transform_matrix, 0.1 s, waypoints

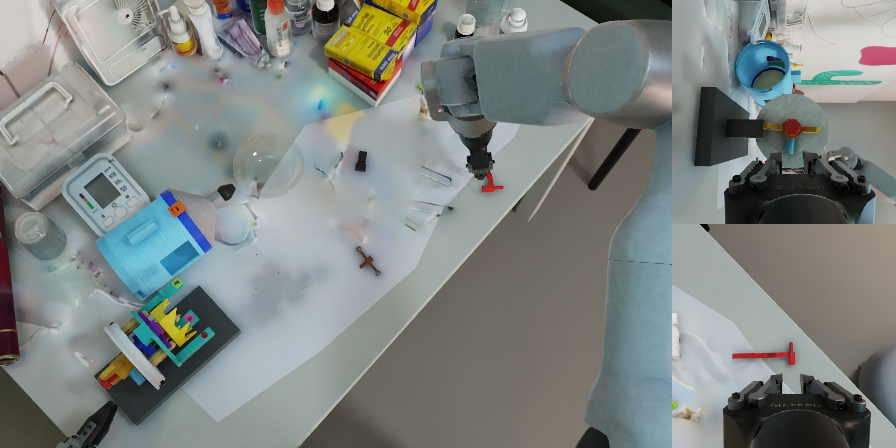R 428 -481 81, -14 -16 -98, -84 54 4, 20. L 440 185 121, 38 -92 -2, 1 -1 100, 25. Camera 126 24 1280, 28 -21 -94, -59 -81 0
right matrix: -0.517 -0.844 -0.142 0.428 -0.829 0.535 -0.160 -0.481 0.212 0.035 -0.977 0.081; gripper: 0.020
left matrix: 0.925 0.010 0.381 0.440 0.381 -0.014 -0.924 0.185 -0.004 1.000 -0.017 0.121; gripper: 0.025

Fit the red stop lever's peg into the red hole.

right matrix: -0.482 -0.867 -0.125 0.419 -0.839 0.498 -0.220 -0.486 0.253 -0.001 -0.968 0.061
left matrix: 0.924 0.018 0.381 0.440 0.382 -0.021 -0.924 0.185 -0.009 1.000 -0.026 0.121; gripper: 0.026
